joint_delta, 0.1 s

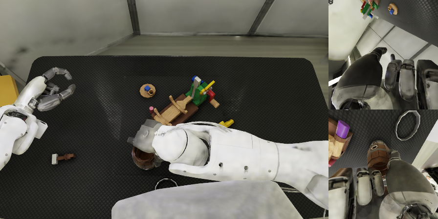R joints 75 -20 -3 100 -112 37 -22, 361 104 89, 3 -3 -100, -72 -70 0, 78, tips -53 -53 202, -50 -145 201, -18 -77 99, 1 -78 93, 19 -85 82. L joints 54 -71 17 81 -53 -14 16, 545 341 189, 46 -76 -46, 86 50 3, 22, tips -45 82 195, -44 111 195, -21 74 101, -1 77 95, 18 83 84. Camera 176 52 786, 42 0 -91, 1 -100 0

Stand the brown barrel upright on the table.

R500500500501500500499462t500500500i500500500 L500500500500500500500502t500500500i500499500l500500500
